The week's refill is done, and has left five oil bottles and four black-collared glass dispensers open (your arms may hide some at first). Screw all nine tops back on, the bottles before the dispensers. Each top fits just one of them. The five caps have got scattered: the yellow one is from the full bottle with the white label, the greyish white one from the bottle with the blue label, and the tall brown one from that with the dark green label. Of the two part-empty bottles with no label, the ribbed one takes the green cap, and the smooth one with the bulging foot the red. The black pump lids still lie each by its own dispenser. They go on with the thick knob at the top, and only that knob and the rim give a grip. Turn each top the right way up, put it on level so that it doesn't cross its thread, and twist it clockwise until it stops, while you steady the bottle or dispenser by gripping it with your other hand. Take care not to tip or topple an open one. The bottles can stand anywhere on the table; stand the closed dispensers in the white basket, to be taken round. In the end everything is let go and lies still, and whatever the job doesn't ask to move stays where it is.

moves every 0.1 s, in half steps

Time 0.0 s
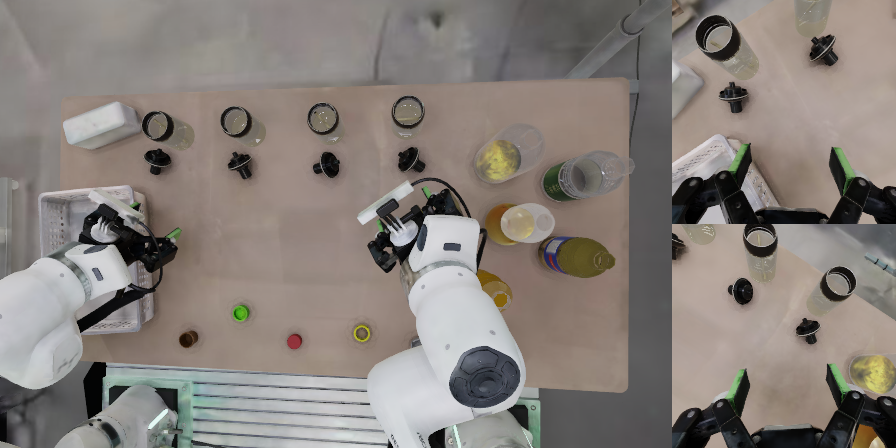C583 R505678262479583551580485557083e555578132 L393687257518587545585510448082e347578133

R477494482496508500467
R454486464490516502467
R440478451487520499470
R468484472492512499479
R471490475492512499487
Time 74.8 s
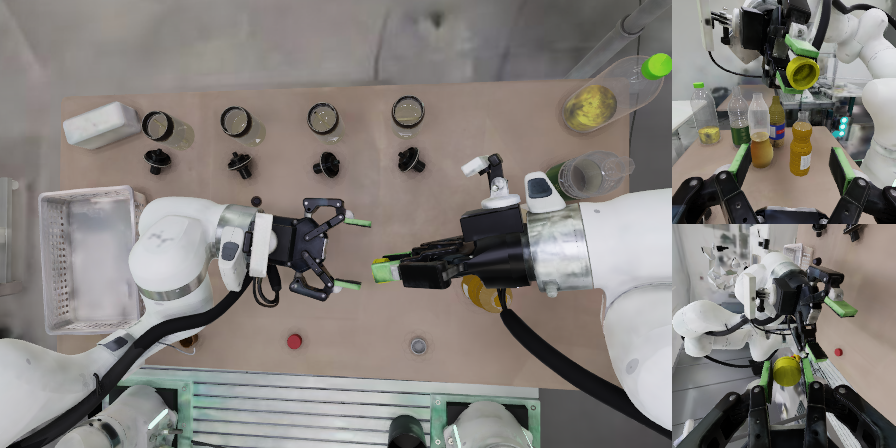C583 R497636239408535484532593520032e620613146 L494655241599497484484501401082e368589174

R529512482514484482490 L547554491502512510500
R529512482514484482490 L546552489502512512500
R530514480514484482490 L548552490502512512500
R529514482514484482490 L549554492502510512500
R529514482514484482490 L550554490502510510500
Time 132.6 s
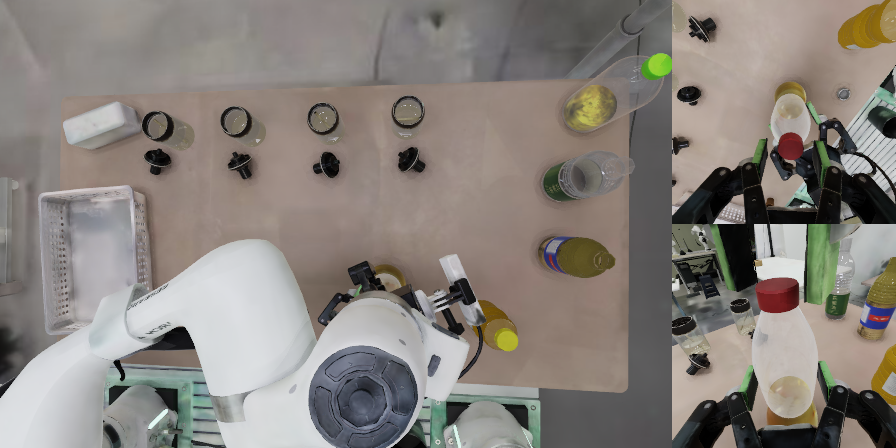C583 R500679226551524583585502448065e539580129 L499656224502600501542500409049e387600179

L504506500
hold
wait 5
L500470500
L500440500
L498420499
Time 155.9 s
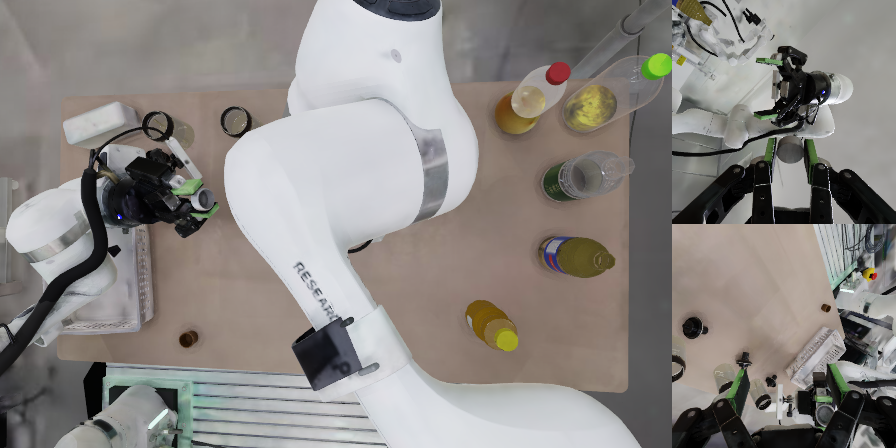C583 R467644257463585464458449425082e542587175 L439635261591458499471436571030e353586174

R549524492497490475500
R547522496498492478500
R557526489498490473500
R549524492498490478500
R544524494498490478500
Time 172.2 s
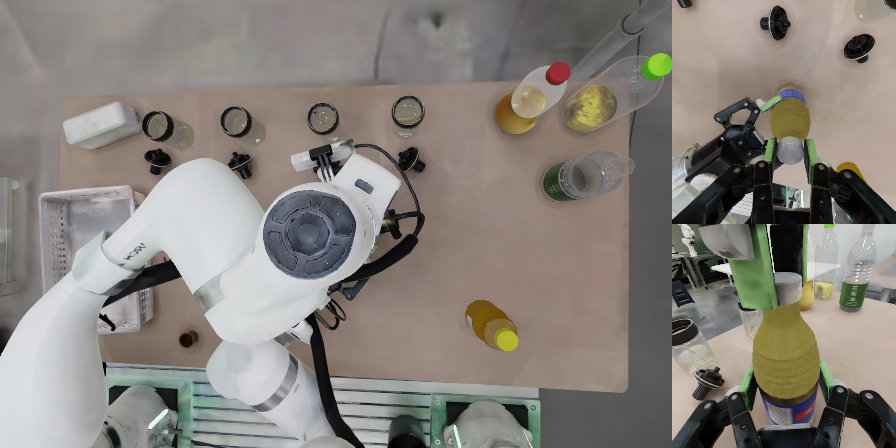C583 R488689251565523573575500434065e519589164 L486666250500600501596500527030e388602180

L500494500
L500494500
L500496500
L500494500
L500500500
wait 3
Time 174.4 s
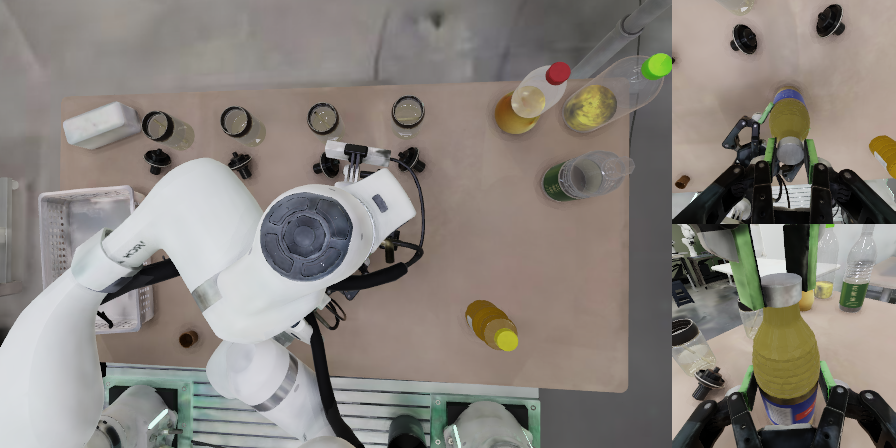C583 R488689251565523573575500434065e519589164 L487666250502600501597498478030e387602181

L497512501499570502490
L497514501499570502490
L497516501498570504490
L497518503500570504490
L495514502500570504490
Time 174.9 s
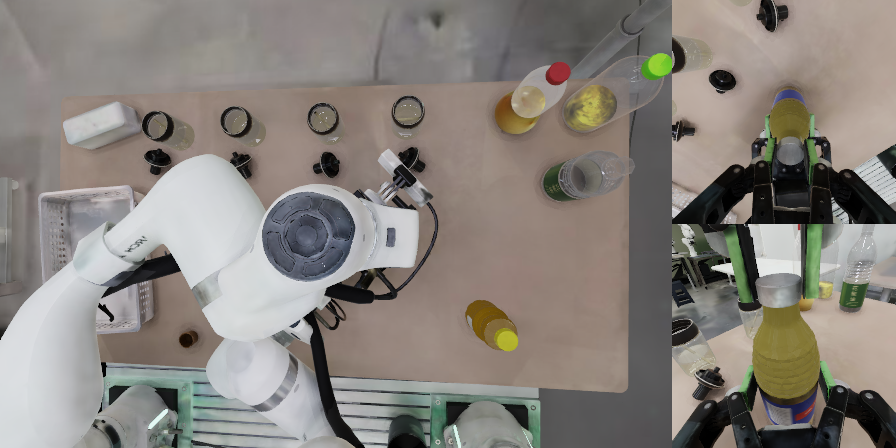C583 R488689251565523573575500434065e519589164 L487666250502600501564499423030e386603183

L495512502499570502490
L500500500500500500490
L500500500500500500490
L501500498502516501490
L500500500500512500490
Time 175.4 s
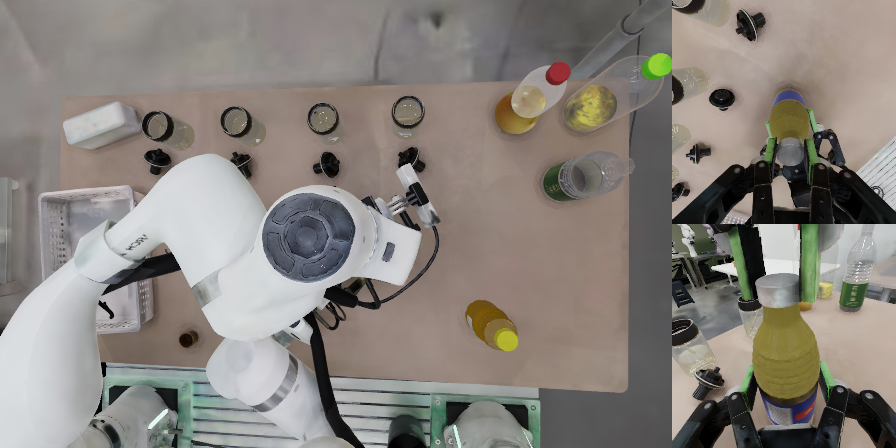C583 R488689251565523573575501434065e519589164 L488666249503600500548499412030e386603184

hold
hold
hold
hold
L499504502
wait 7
L500532500
L500534500
L500532500500512500490
L500526500499524502490
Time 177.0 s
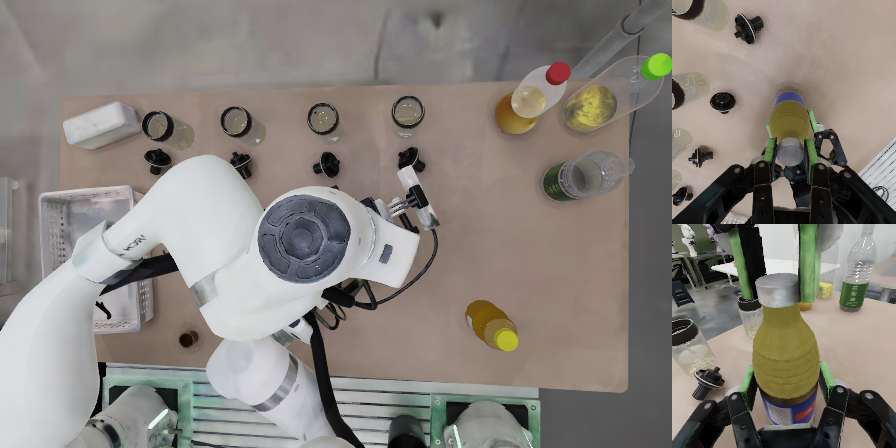C583 R488689251565523573575500434065e519589164 L488666250504600501542499409030e385602184

L500500500500500500490
L500500500500500500490
L500498500
hold
hold
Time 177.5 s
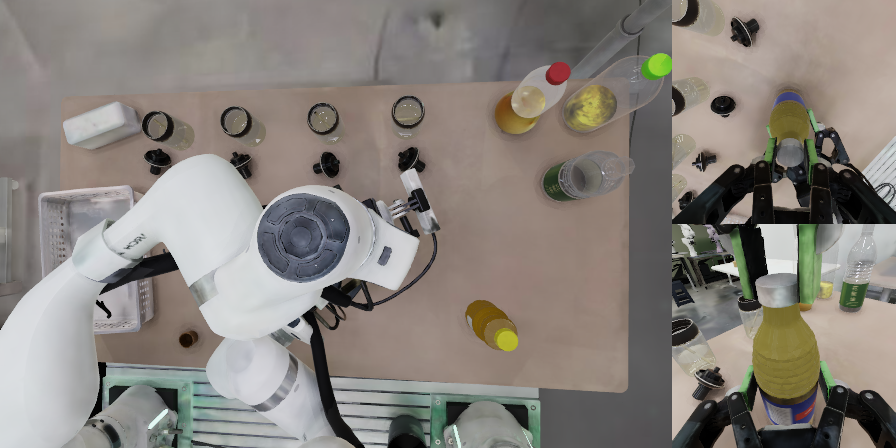C583 R488689251565523573575500434065e519589164 L488666250504600500540499408030e385603184

hold
L500496500
L500492500
L500492500
L500492500
L500492500
L500492500
L500492500
L500492500
L500492500
L500494500
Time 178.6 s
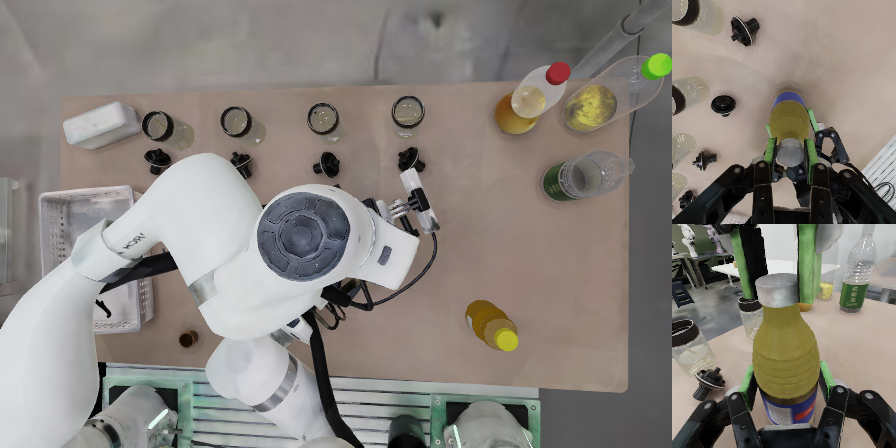C583 R488689251565523573575500434065e519589164 L488666250504600500540499408030e385603184

L500494500
R502504501 L500496500
R502506501
R503506499
R503506499
R503506499 L500498500500500500520
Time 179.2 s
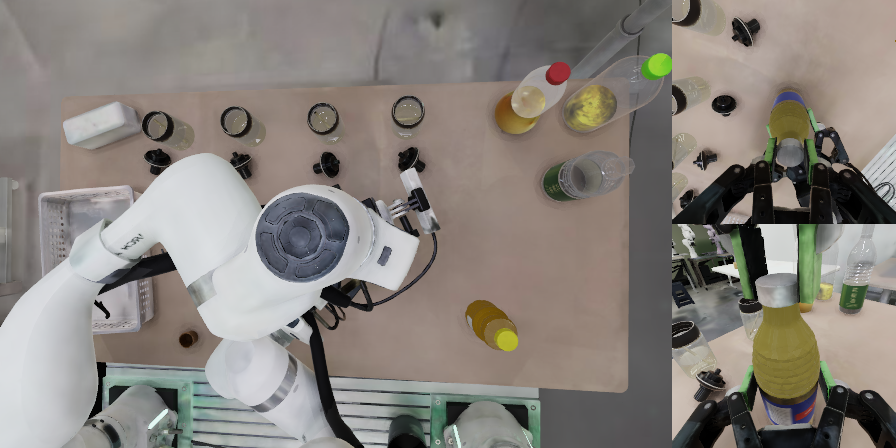C583 R488688251565522573575501434065e519589163 L488665250504600501540499408030e385603184

R503508499 L500500500500500500520
R503508499 L500500500500500500520
L499508497499500502514
L501522498497500501506
L504514502
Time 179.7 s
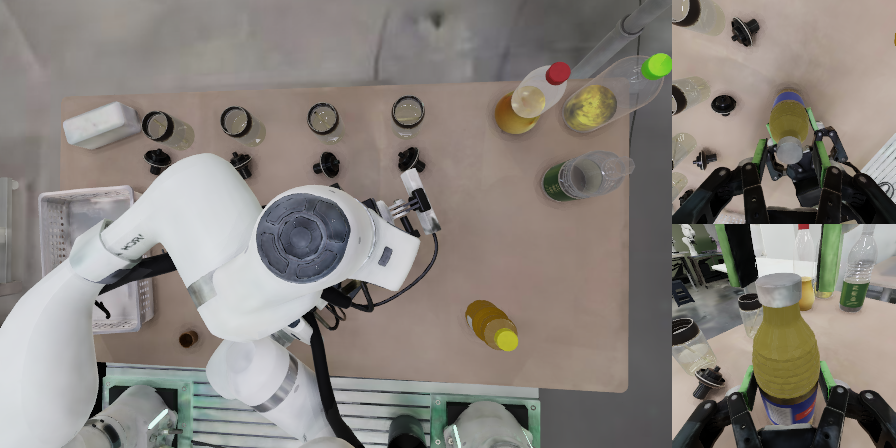C583 R488689251564523573575500434065e519589164 L488665250504600500540499409050e385603184

hold
hold
hold
hold
hold
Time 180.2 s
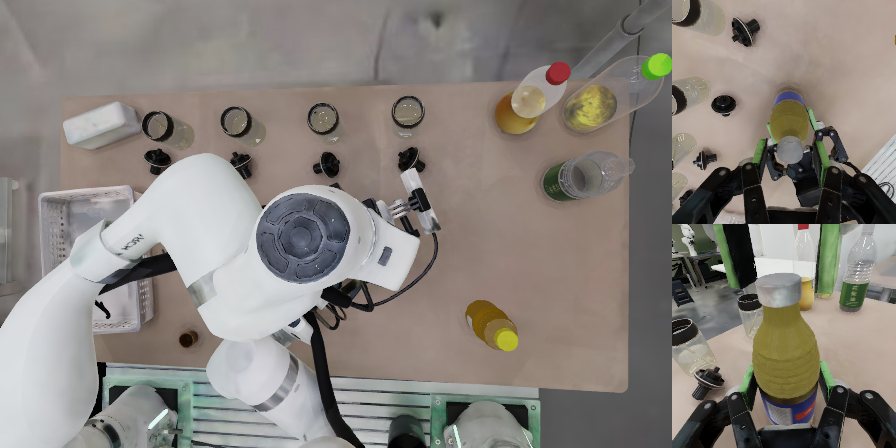C583 R489689251565523573575500434065e519589164 L488665250504600500540499409050e385603184

hold
L500470500
L500440500
L500418500
L500452500
L481470505
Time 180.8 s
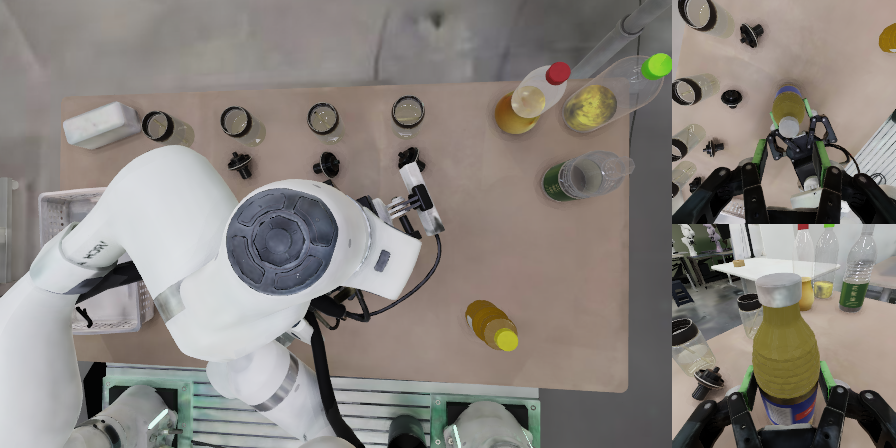C583 R489689251565523573575500434065e519589164 L487653249504600500541499409050e386603183

L458470508
L446452506
R509492499500502500490 L438462502
R518482499500506500490 L440484503
R525472497500508500490 L432488508
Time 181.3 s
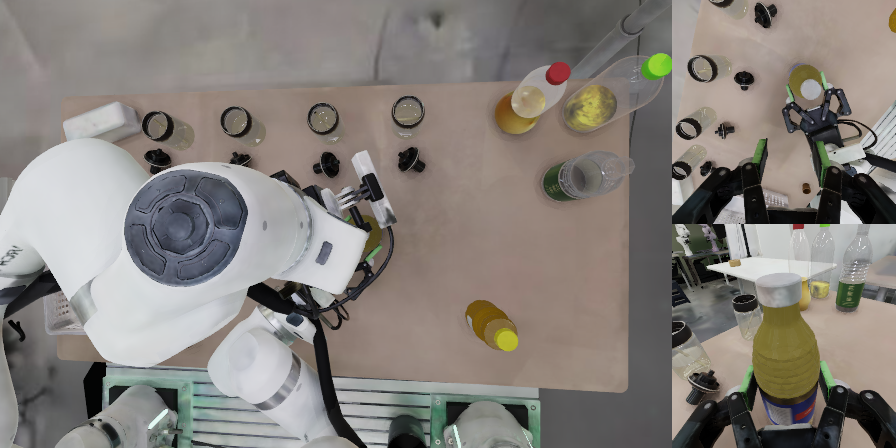C583 R490689251566524571573500432065e520589164 L475645251503600500541499409050e378596180

R514472497 L455488505
R532478496503510499490 L458486502
R555488493503518499490 L451488503
R570486494501524498490 L427480509
R538482498501514498490 L453484504
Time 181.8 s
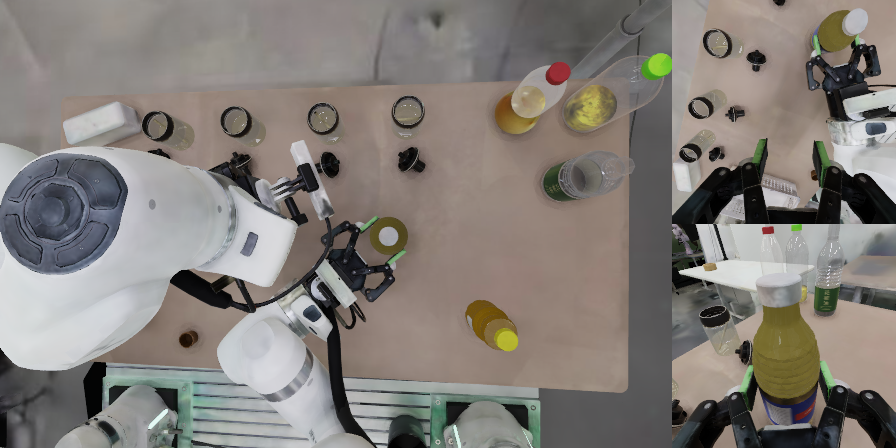C583 R502688250574524562564500423065e523587163 L459640253504600500541499409050e370589173

R539482495501514498490 L490498498
R553484492503518497490 L509508499
R570486492503524499490 L503504503
R567486495501522498490 L498498504
R565484490501522498490
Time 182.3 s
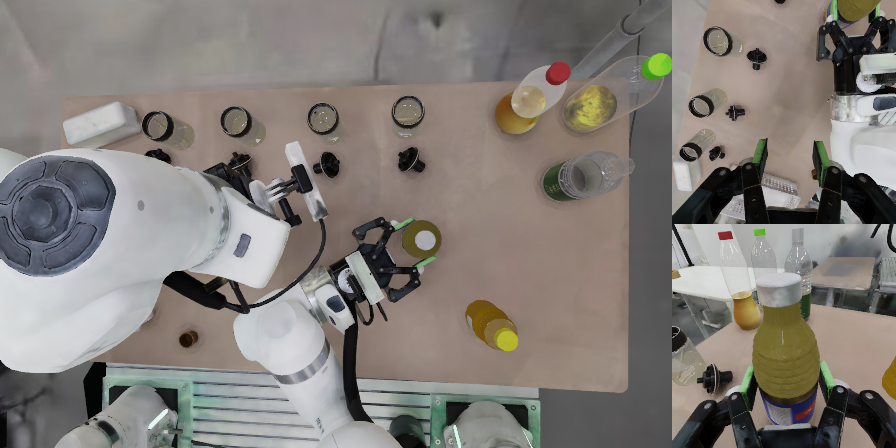C583 R518687248585524547548500412065e526587165 L458640253504600500541499409050e369588172

R564484492501522498490
R564486492502522501490
R566484493501524498490
R566484493501522498490
R563486494501522498490
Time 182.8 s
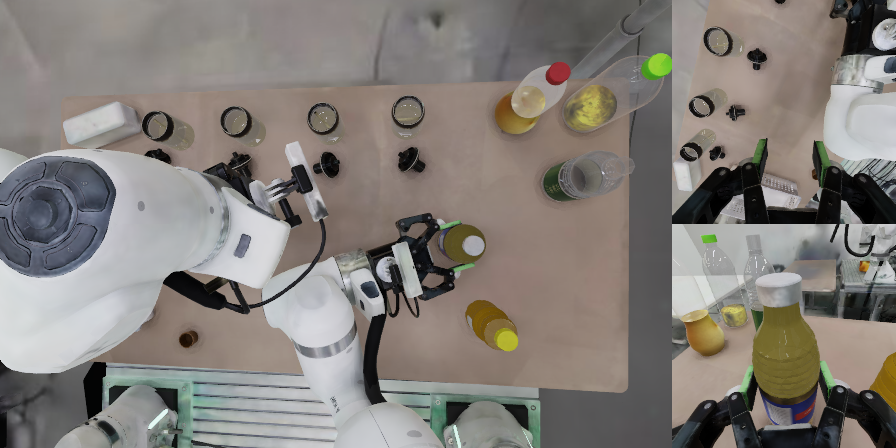C583 R535687245593524528529500404065e529586166 L458640253504600500540499409050e369588172

R566486493501522498490
R564486492501522498490
R564486492501522498490
R565486490501522498490
R564486492501522498490
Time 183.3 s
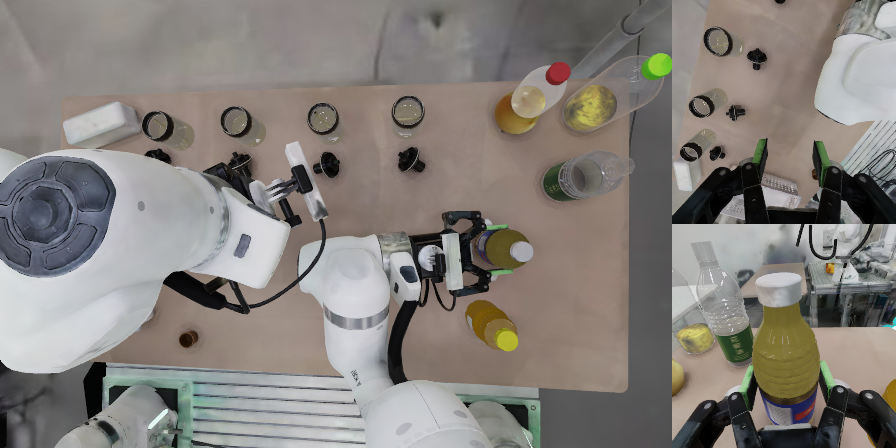C583 R553687243597523509509500400065e533586169 L458640253504600500540499409050e369588172

R565488495500522500490
R565486495500522500490
R562486496501522498490
R561486495501522498490
R555488493499520497490
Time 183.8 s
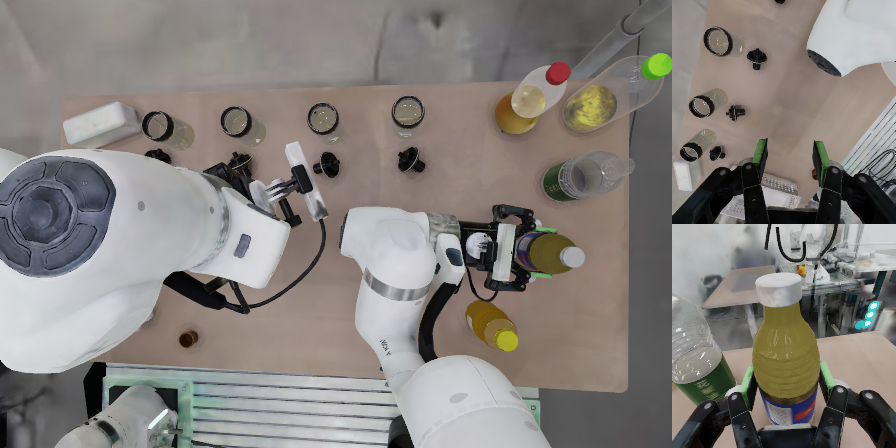C583 R570686241597524489489501401065e536586172 L458640253504600500540499409050e369588172

R550488495499516497490
R538488498498512499490
R526494500500506500490
R520498500
R518500499
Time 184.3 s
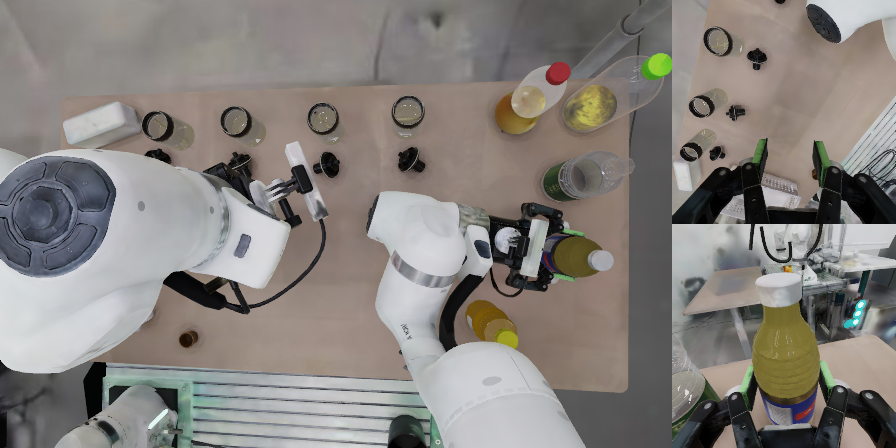C583 R578688239595524481481500402065e538587173 L458640253504600500540499409050e369588172

R517498501501500498490
R514494502
R513494501e493500497
R506498500e489502500
R501502503
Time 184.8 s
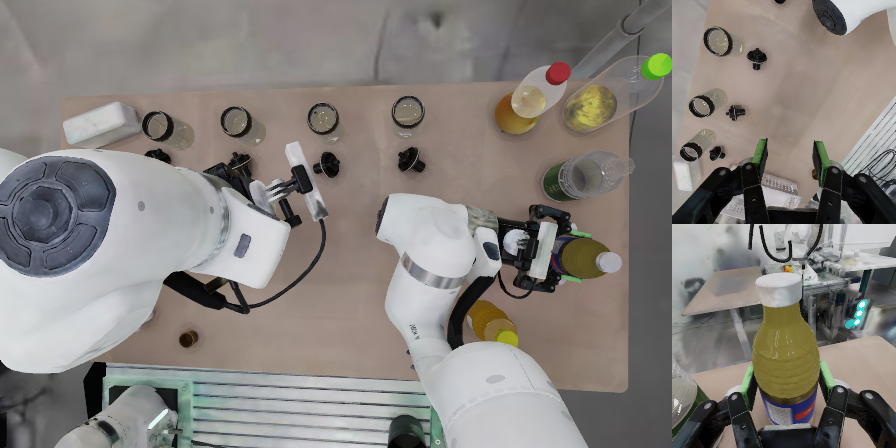C583 R581689239595524481481501402065e538587173 L458640253504600500540499409050e369588172

R499502502
hold
hold
hold
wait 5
R499502502500502500518 L500500500498454499500
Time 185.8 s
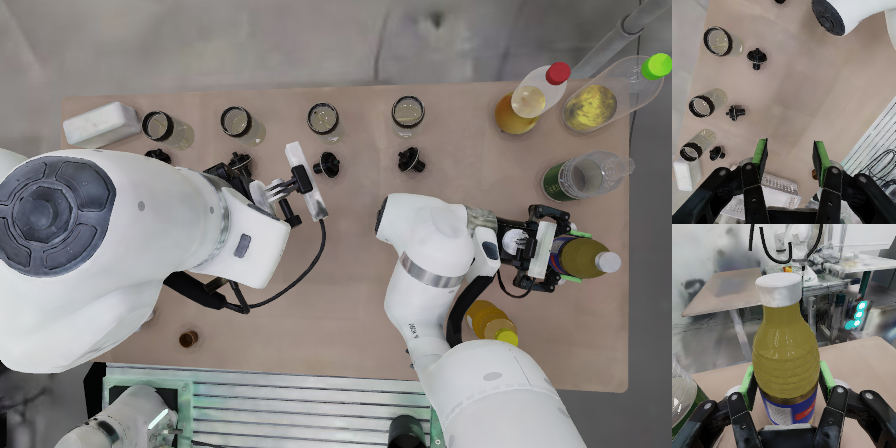C583 R581689239595523481481500402065e537587174 L458640253504600500547499411050e369588172

R499502502500502500518 L500500500498406499500
R471494507500500500518 L503500497496398498500
R442482515500500500512 L506500496496404498500
R438478513 L503500499498434499500
R443480511 L502500501498434499500
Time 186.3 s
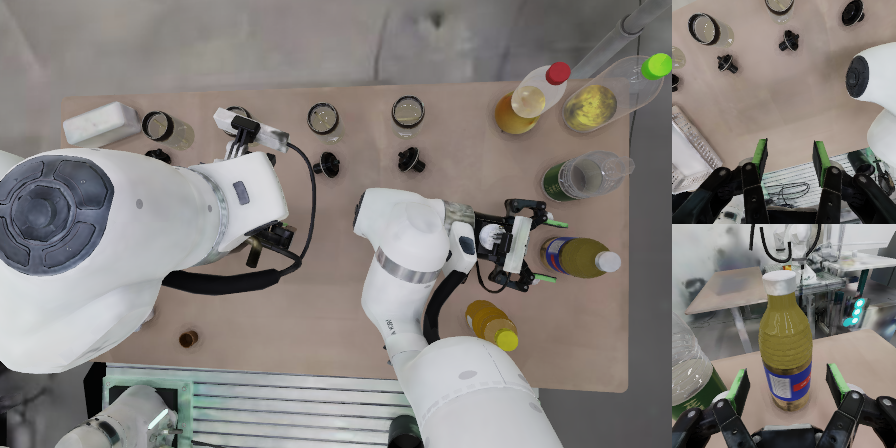C583 R573688241595524481480501402082e535588174 L457640253504600501594497465050e369587171

R445484512 L504500500496416498500
R443480511 L504500500496434498500
R438484504497498501468 L505500498498438499500
R440490499498498506468 L503498499498424499500
R436488497500498506470 L503500499498430499500
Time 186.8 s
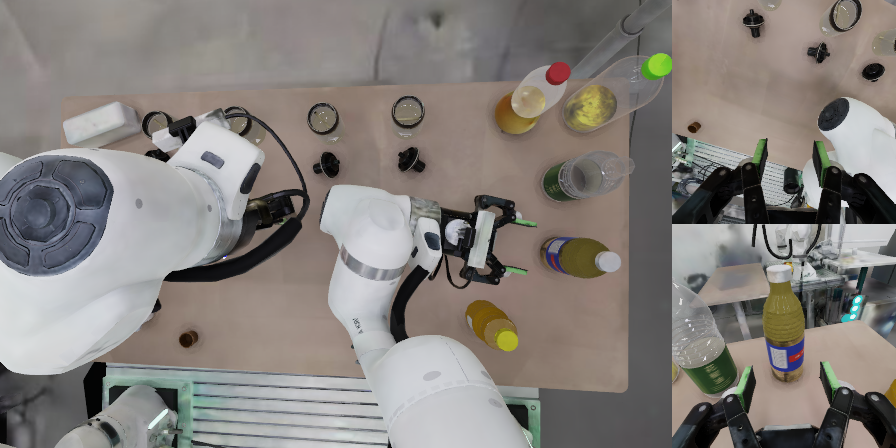C583 R557686242595526482482500402067e530590175 L457640253503600501592497538050e369587170

R433490489499496508479 L495492496490466494500
R436498482496494514487 L487484495482490486500
R430502475496494516500 L477476497479496483500
R453496483498496510500 L486484498487498490500
R456498486498496510500 L492488492487500490500
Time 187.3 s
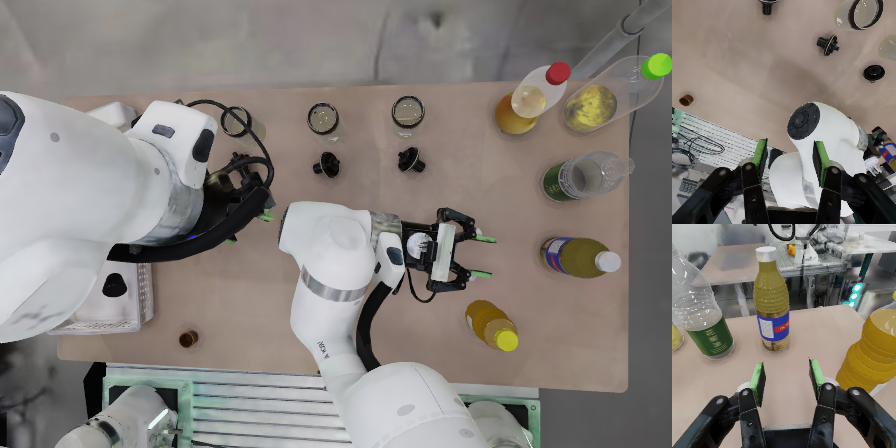C583 R542686239592535486487496401050e529588171 L454637252512599489587494548050e367587171

R446502484496494514500 L490484492482498486500
R426500476497492518500 L479478498479498483500
R449494481498496510500 L486484498488500488500
R457500484498496510500 L494486493487498490500
R448504485496494514500 L490482494484498487500
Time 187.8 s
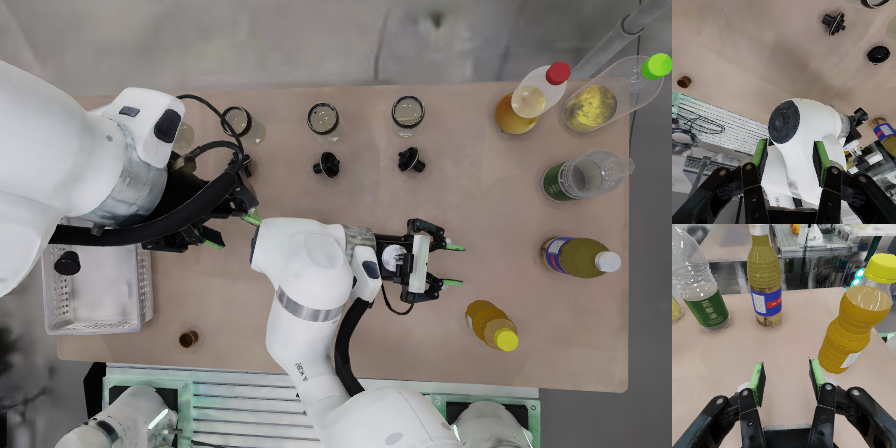C583 R531688235589545489491494401050e529587168 L451633251522595478586492550050e365587172

R425502477498492516500 L477476497479498483500
R451494482498496510500 L487486501486498488500
R456498486498496510500 L493488495485498489500
R447502482496494514500 L492484494484498487500
R424500475497492518500 L479478498479498483500
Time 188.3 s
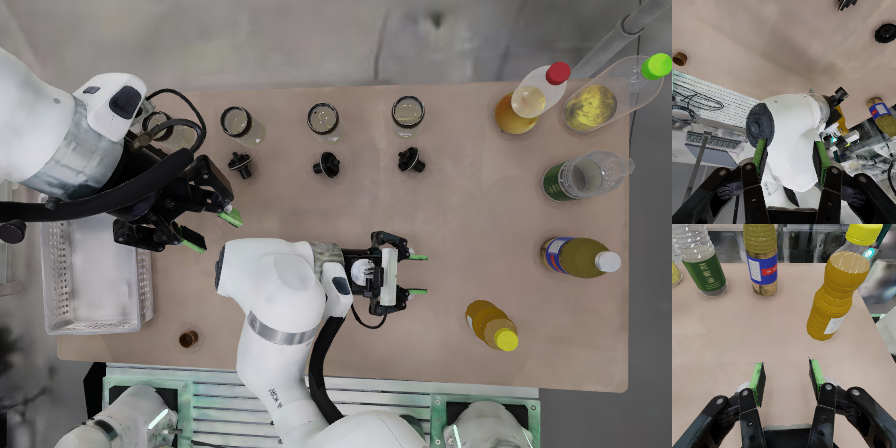C583 R513690230582557494499491400050e528586165 L445629250535586463583489554050e361588175

R451494482498496510500 L485486500487498490500
R458500487496496509500 L493490497487498490500
R446504484495494513500 L491486496484498487500
R424502475498492516500 L478482500479498483500
R451496482498494510500 L484490502486498488500
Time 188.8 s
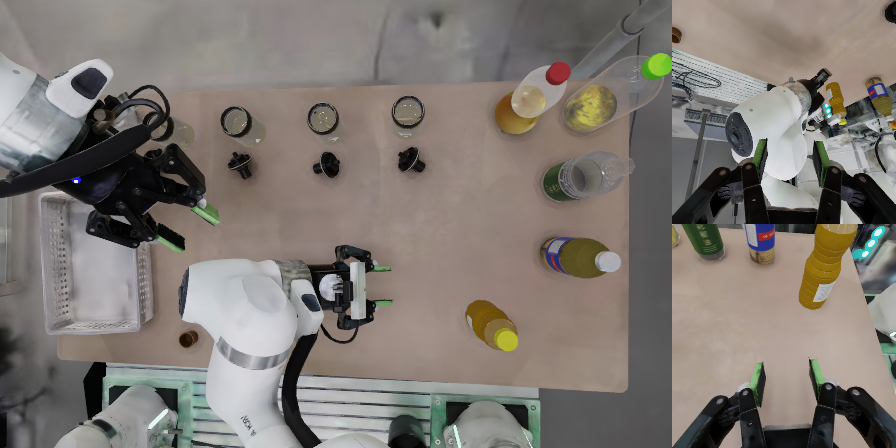C583 R500691226576565497505489401050e527586163 L441626250544577453581488557050e358588177

R457498484498496510500 L493490497487498490500
R446502484496494514500 L491488496484498487500
R426500476498492516500 L478488500479498483500
R453498483498494510500 L486494503486498488500
R456500486498496510500 L492494499487498490500
